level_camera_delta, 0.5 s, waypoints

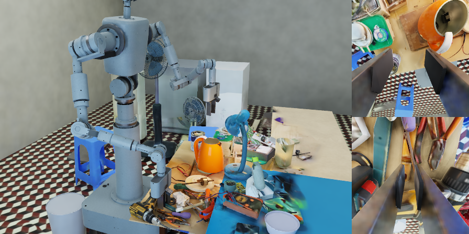R -71 970 1382, -1 100 0, -41 0 -91, 14. L 218 675 1937, 0 100 1, -53 1 -85, 48. Camera 1017, 0 34 94, 100 0 0

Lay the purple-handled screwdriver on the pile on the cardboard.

R477433451499502500499 L497501496500501500499
